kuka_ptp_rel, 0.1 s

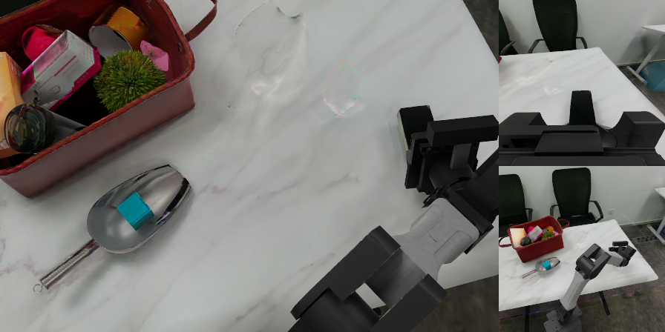R joints -84 122 79 0 -46 -34, 157 -493 37, 77 -42 -47, -48 -88 0, 49. Camera 1 -33 959, 31 -22 -93, -58 -81 0

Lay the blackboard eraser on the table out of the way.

PTP_REL {A1 0.05, A2 0.12, A3 -0.01, A4 0.00, A5 0.03, A6 0.05}
GRIP(6.3)
